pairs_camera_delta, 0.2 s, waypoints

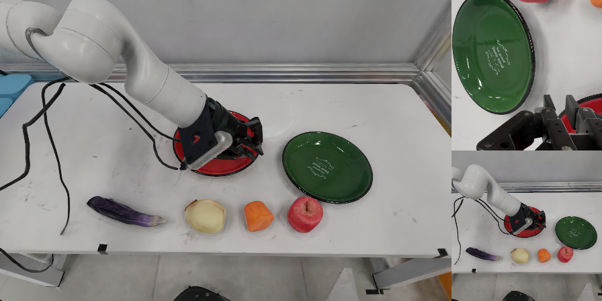R 68 5 553, 63 38 68, -75 52 40, 19. Camera 526, 0 -62 -78

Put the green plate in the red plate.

position x=+24 y=+12 z=-5 rotation rx=+0.4 ry=-0.6 rz=+0.1 grip=+1
